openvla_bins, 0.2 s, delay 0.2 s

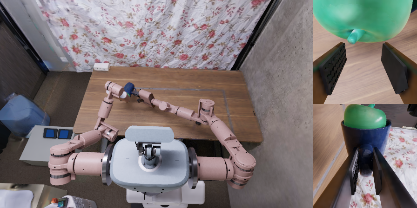R -172 -87 1347, -80 -35 49, -24 -56 -79, 16. L -256 -32 1356, 11 25 96, 94 29 -18, 45. Camera 1248, 1 -54 -84

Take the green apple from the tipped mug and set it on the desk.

128 128 128 128 128 128 0 128 127 128 128 128 128 255
